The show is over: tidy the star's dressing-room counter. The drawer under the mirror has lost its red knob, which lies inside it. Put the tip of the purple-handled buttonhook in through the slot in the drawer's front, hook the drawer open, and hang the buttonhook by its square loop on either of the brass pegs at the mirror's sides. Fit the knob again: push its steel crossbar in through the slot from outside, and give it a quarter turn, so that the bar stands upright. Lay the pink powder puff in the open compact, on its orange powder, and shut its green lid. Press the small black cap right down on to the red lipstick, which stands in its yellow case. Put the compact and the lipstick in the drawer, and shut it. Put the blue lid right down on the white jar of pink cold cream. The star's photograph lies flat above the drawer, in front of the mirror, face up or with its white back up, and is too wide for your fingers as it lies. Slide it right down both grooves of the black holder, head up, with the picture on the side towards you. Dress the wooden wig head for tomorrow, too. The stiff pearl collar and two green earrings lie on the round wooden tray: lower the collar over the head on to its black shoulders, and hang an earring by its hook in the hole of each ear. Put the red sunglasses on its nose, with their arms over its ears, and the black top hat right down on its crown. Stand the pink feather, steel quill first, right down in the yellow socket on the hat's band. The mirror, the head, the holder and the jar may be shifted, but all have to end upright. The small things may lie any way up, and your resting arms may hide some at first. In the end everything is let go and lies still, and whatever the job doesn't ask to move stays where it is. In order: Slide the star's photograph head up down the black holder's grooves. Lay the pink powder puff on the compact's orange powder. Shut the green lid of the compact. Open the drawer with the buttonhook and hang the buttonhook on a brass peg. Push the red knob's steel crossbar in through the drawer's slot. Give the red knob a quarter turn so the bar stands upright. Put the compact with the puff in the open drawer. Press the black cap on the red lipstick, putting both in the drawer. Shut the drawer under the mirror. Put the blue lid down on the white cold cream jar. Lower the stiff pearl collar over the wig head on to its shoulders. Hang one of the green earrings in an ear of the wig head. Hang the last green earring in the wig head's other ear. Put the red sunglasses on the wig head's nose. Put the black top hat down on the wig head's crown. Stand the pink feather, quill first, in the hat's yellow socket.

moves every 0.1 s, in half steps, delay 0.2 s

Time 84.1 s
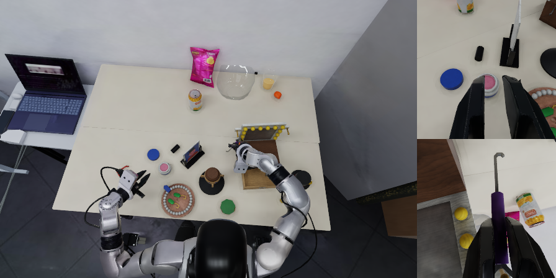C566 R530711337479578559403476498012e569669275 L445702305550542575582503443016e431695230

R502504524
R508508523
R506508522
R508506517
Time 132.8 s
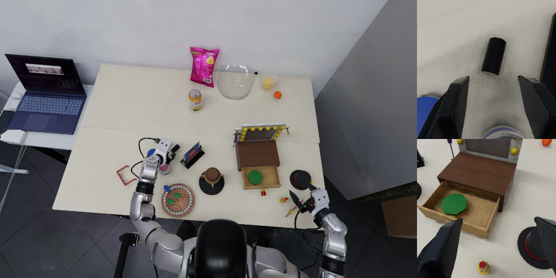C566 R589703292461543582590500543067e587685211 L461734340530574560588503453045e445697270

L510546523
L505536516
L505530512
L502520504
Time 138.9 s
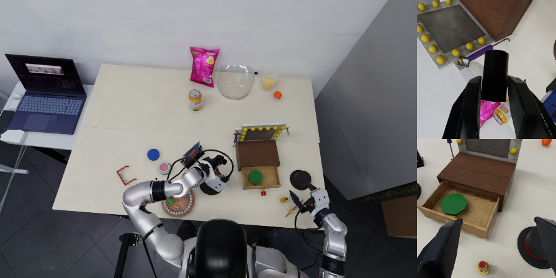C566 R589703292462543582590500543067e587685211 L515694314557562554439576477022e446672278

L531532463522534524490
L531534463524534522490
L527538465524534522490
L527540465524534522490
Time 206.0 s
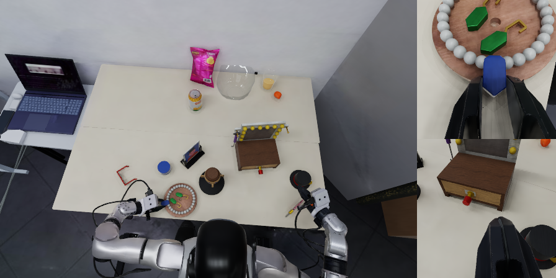C566 R589703292462542582591500542000e588682210 L456740282572565524529503404020e428675246

L504448500
L506436501
L506454501
L506478501
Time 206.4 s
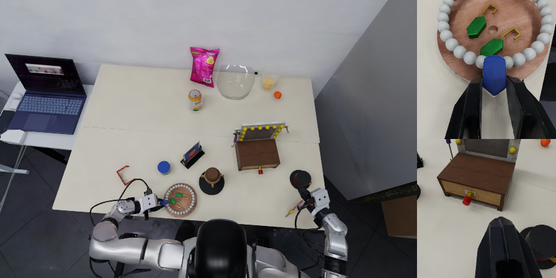C566 R589703292462542582591500542000e588682210 L456734282571566523527504404020e428670246

L504496502
hold
hold
hold
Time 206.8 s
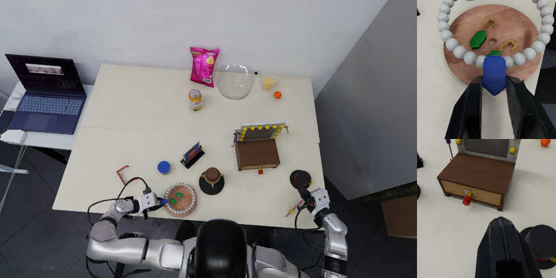C566 R589703292462542582591500542000e588682210 L457730282572565523527504404020e429665246

hold
hold
hold
L513464507498506500490
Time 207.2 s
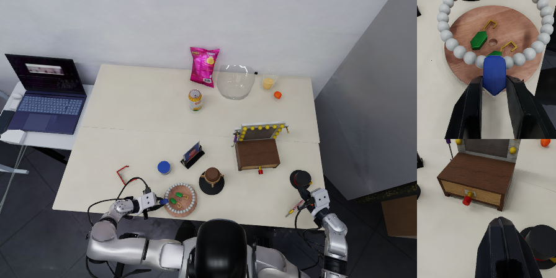C566 R589703292462542582591500542000e588682210 L457730282572565523528503404020e429665246

L523424514496510498490
L538398525494516499490
L547398530494516497490
L555402535496518498490
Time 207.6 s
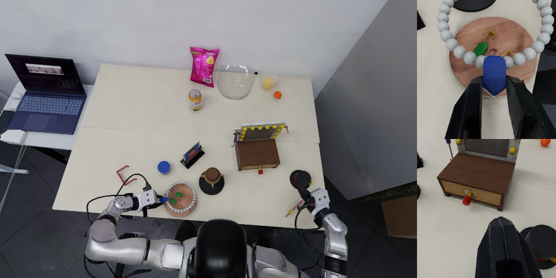C566 R589703292462542582591500542000e588682210 L458722283573566520524502403020e431660246

L557404537496520502490
L564412545498520504490
L569418550501518506490
L569442554505510506490
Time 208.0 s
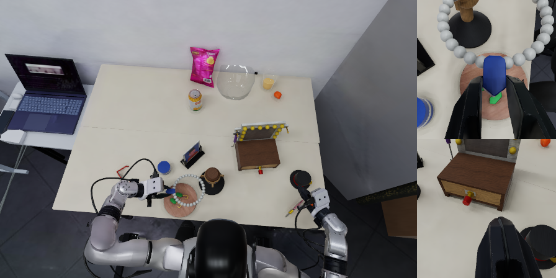C566 R589703292462542582591500542000e588682210 L468705289575565508512499401020e433656247

L555460557509502509490
L539482551507496513490
L519504530499494512490
L512520523497494506490
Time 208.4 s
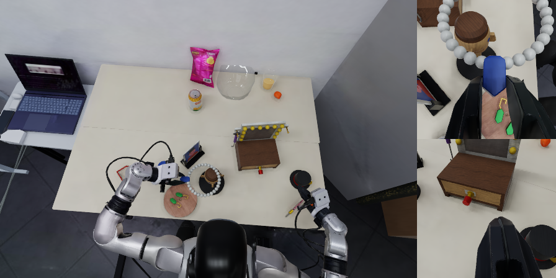C566 R589703292462542582591500542000e588682210 L482694298577563503502502400020e430671254

L514522521
L518518522504496500490
L514514523506494499490
L512510519506496499490
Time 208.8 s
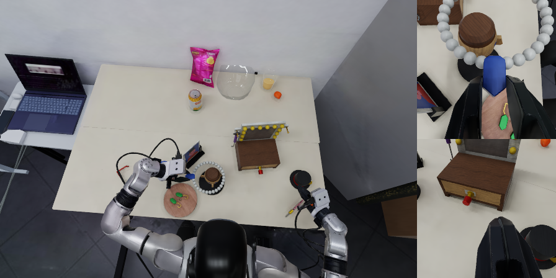C566 R589703292462542582591500542000e588682210 L486698301576565501503499400020e432676260

L510508517
L507506515504498500490
L510504517506496499490
L510504517506496499490
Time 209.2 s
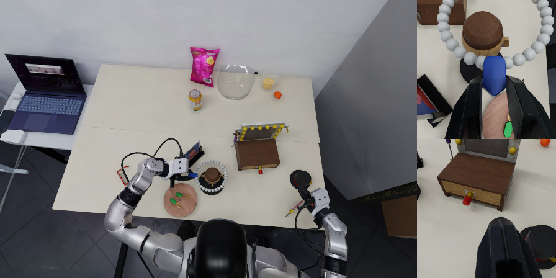C566 R589703292462542582591500542000e588682210 L488701302576565502504499400020e433678262

L507502515506498499490
L505498512
L501492510506498501490
L501490510506500501490
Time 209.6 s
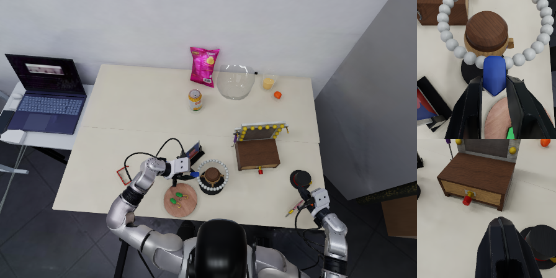C566 R589703292462542582591500542000e588682210 L489703303577564503505499400020e433680263

L501490508506500501490
L501492508506500499490
L501494506
L500494504
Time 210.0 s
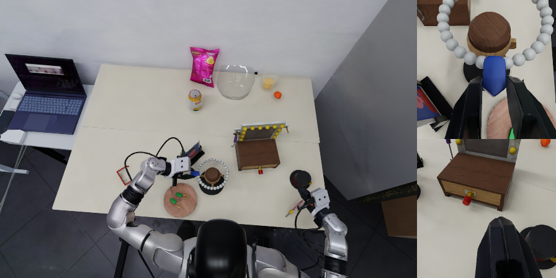C566 R589703292462542582591500542000e588682210 L489702304576564504505500400020e434680264

L500496504
L500496502
hold
hold
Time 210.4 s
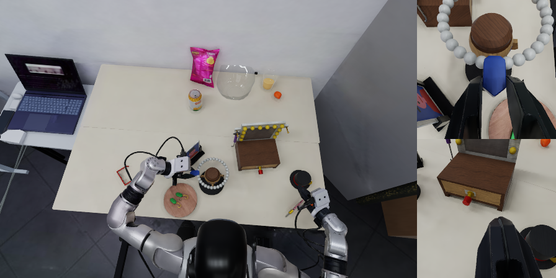C566 R589703292462542582591500542000e588682210 L489702305577564505506501400020e434680264

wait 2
L500516502
L500532504
L498546502
L496550502
L498548500
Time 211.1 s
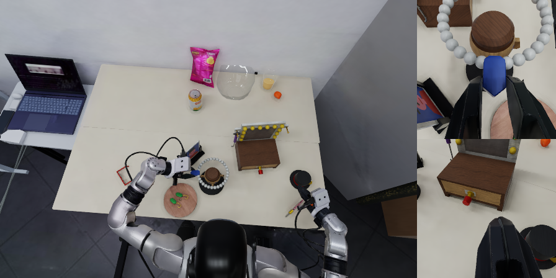C566 R589703292462542582591500542000e588682210 L490704305577563505505502400020e434681264

L500546500
L500546500
L500546498
L498546498
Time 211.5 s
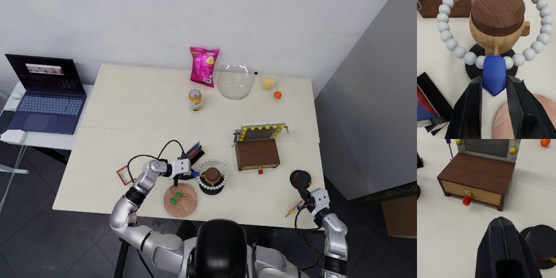C566 R589703292462542582591500542000e588682210 L489712306577563505506501400020e434685263

L498546498
L500558498
L500572496
L500576496
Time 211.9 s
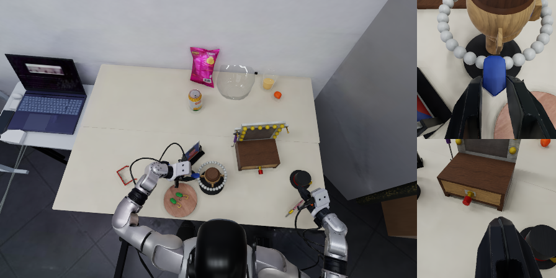C566 R589703292462542582591500542000e588682210 L489719306577563506506502400020e435688263

L498568498
L498556496
L497540494
L499534494
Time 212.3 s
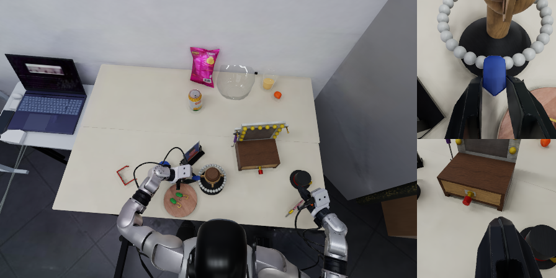C566 R589703292462542582591500542000e588682210 L489730306577563506506502400020e437694262

L501530494
L501530494
L499526492
L499522492
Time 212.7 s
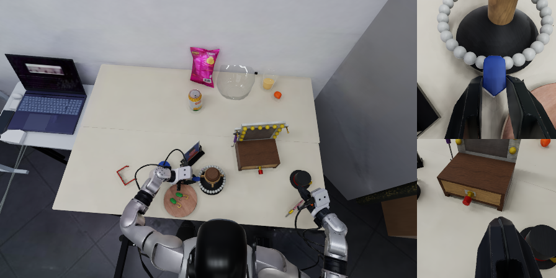C566 R589703292462542582591500542000e588682210 L489735307577563506506502400020e438696262

L501520492
L501520494
L501522492
L501518492
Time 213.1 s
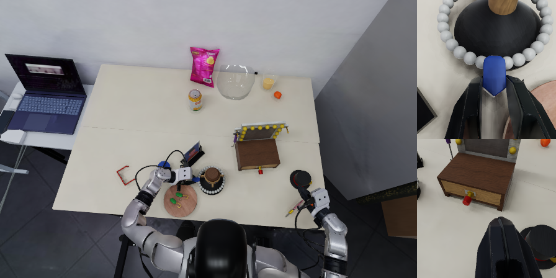C566 R589703292462542582591500542000e588682210 L489738307577564507507502400020e439698262

L501512492
L503508492
L501508492498500500514
L501508492498500502513
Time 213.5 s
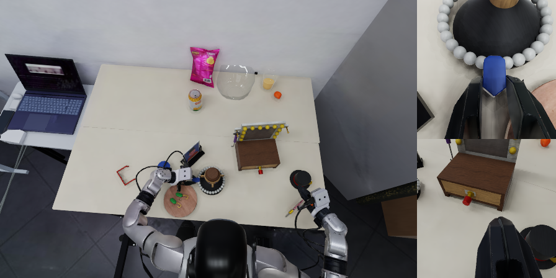C566 R589703292462542582591500542000e588682210 L489740307577563507506502400020e440698262

L501506492498500502511
L503504492
L501502494
hold
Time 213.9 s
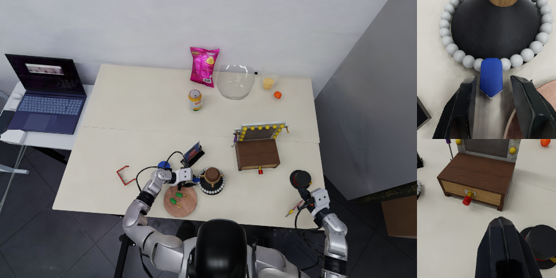C566 R589703292462542582591500542000e588682210 L489740306577564506507502400031e439699262

hold
hold
hold
hold
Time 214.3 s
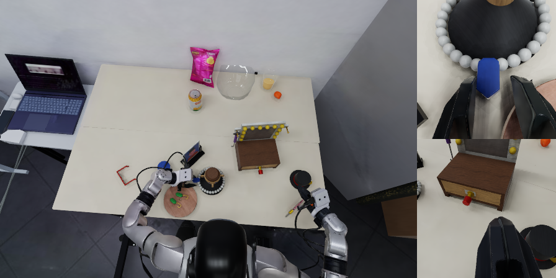C566 R589703292462542582591500542000e588682210 L489741306576564506506502400031e439698262

hold
R504488520511498489531 L484478499
R506474540524498478531 L470456499
R491478559531494469523 L462438499500498496500
R475488562531490467505 L466430501501498492500
R453496560528484471500 L466438501503488486500
R441500555524482474500 L464446503504478480500
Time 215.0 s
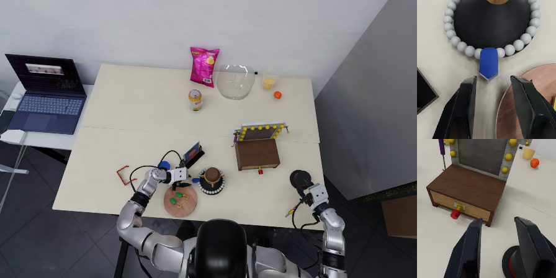C566 R588699299464534587589483543030e589684214 L483735305575566506507502400031e436694260

R448502543516484480500 L474458506504476480500
R441500537514482481500 L475454512506476479500
R435498536517480482500 L473454510506474479500
R435496532517480482500 L469456509506474481500
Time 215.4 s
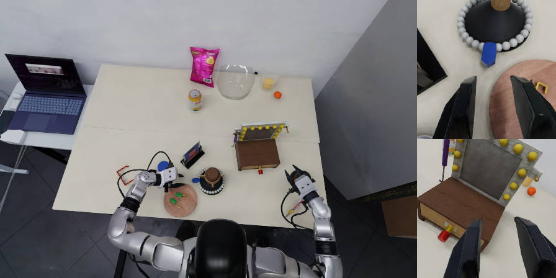C566 R580697309460526588580464547030e590686221 L476728304579560515518500402031e431690254

R430496528517478482500 L469452511509474483500
R424496527517478482500 L467450513509472483500
R428492526517478482500 L467454513509472485500
R426496521517478482500 L467452513511472485500
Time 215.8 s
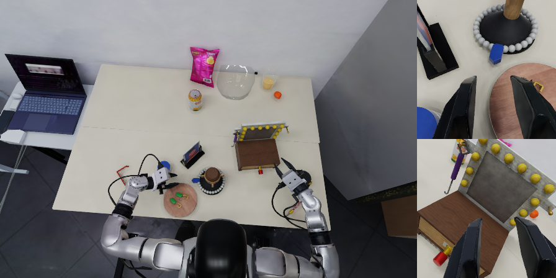C566 R569695315453521586571451551030e591688228 L470724304580554528533499406031e429686248

R421494519517476482500 L463448513511470487500
R427494516515478485500 L465450513509472487500
R425492511517478484500 L463446517511470489500e495476468
R420490509519476482500 L459444518511468489500e497480464
